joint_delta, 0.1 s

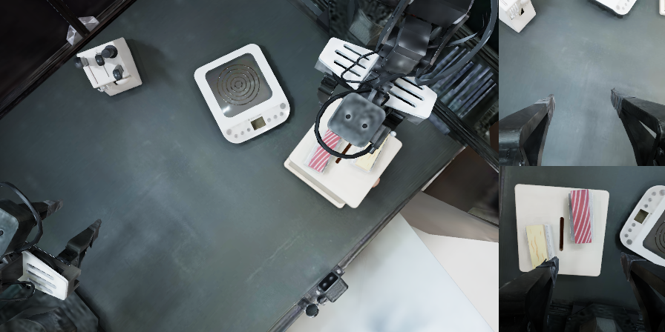R joints 21 -24 28 -2 68 8, -102 -191 215, -7 28 -96, 97 24 0, 62. L joints 14 -43 51 4 40 -6, 77 205 201, 19 -64 -75, -96 -30 1, 61. Camera -103 15 717, 10 -9 -99, -70 -71 0

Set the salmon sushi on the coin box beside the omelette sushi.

R502472536498515498501 L500500500500500500501
